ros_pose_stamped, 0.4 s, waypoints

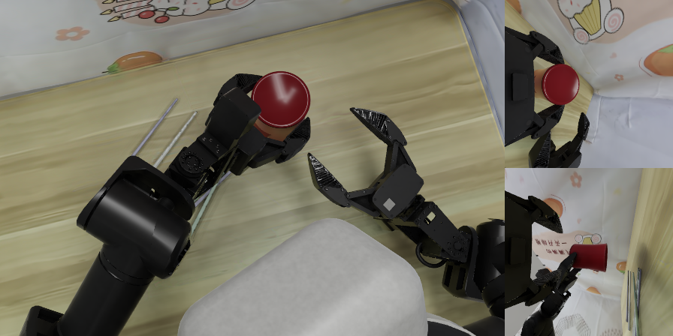R 337 -170 210, 87 45 21, -46 89 -1, 92. L 409 -135 184, 39 -77 -50, -89 -45 0, 89. Camera 141 19 1123, 19 -7 -98, -34 -94 0
right_pose: {position: {x: 0.3369, y: -0.1702, z: 0.2097}, orientation: {x: -0.150, y: 0.608, z: 0.183, w: 0.758}}
right_gripper: {position: 0.0916}
left_pose: {position: {x: 0.4090, y: -0.1354, z: 0.1841}, orientation: {x: 0.738, y: -0.454, z: 0.427, w: 0.260}}
left_gripper: {position: 0.0891}

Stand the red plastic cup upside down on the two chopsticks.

right_pose: {position: {x: 0.3250, y: -0.1915, z: 0.2336}, orientation: {x: -0.149, y: 0.609, z: 0.183, w: 0.758}}
right_gripper: {position: 0.0924}
left_pose: {position: {x: 0.4138, y: -0.0885, z: 0.1744}, orientation: {x: 0.745, y: -0.443, z: 0.429, w: 0.255}}
left_gripper: {position: 0.0684}
